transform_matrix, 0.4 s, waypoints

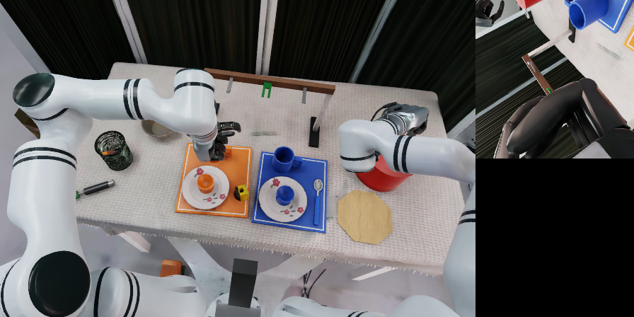R 469 -330 169, 4 6 -100, 87 -50 1, 36, tips -23 98 117, -41 127 136, -37 79 86, -44 88 62, -63 86 55. L 405 65 215, 69 -64 -34, 10 55 -83, 25, tips 4 94 112, 25 117 141, 24 83 82, 40 84 70, 57 81 61. Camera 5 1 834, 47 7 -88, 15 -99 0
right matrix: 0.493 0.869 0.041 0.469 0.867 -0.495 0.060 -0.330 0.072 0.006 -0.997 0.169; gripper: 0.036; thumb: -0.023 0.098 0.117; index: -0.041 0.127 0.136; middle: -0.037 0.079 0.086; ring: -0.044 0.088 0.062; little: -0.063 0.086 0.055
left matrix: -0.716 0.103 0.690 0.405 -0.536 0.553 -0.638 0.065 -0.448 -0.827 -0.341 0.215; gripper: 0.025; thumb: 0.004 0.094 0.112; index: 0.025 0.117 0.141; middle: 0.024 0.083 0.082; ring: 0.040 0.084 0.070; little: 0.057 0.081 0.061

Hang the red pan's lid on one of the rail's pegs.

right matrix: 0.635 0.773 0.005 0.468 0.773 -0.635 -0.003 -0.312 0.001 0.006 -1.000 0.155; gripper: 0.043; thumb: -0.023 0.099 0.117
left matrix: -0.717 0.103 0.689 0.405 -0.535 0.554 -0.639 0.065 -0.448 -0.826 -0.342 0.215; gripper: 0.031
